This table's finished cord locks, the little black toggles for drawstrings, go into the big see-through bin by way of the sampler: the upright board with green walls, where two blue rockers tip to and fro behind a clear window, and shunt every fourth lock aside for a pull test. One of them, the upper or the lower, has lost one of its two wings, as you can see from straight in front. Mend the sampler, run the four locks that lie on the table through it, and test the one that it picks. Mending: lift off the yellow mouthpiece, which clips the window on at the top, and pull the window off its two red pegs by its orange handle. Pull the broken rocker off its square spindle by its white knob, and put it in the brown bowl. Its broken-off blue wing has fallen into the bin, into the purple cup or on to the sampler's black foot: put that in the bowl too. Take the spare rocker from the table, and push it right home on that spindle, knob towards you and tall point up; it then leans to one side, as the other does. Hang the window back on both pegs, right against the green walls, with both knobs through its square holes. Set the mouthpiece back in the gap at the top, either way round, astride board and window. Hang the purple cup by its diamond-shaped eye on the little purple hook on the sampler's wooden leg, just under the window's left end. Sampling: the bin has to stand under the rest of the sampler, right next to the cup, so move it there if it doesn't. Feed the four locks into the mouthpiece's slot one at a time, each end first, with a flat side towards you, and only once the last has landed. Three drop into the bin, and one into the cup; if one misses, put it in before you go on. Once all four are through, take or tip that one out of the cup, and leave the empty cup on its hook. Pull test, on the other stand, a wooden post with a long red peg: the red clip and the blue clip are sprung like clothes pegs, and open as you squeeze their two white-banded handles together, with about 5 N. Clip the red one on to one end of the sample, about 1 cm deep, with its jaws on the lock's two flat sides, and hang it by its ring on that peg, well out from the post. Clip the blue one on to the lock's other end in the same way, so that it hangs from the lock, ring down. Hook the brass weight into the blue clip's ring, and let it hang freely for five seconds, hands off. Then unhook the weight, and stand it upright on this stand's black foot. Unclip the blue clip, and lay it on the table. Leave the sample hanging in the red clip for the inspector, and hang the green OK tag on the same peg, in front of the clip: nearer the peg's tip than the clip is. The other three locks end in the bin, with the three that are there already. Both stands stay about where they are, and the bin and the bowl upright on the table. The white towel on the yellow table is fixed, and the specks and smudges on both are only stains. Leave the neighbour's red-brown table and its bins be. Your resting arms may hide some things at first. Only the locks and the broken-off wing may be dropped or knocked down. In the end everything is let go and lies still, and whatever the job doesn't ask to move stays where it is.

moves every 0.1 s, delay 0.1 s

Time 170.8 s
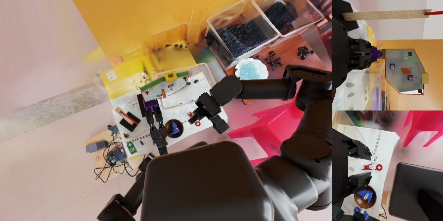C575 R542716292500600501420500440047e617619289 L481703304474494596596500526009e458663187

R501513497
R501511497
R501510498
R501510498
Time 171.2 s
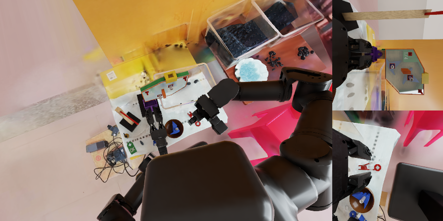C575 R542721292500600500421500439047e615621289 L481703304474494596596500526009e458663187

R500509499
R500509498
R500508498
R501506498
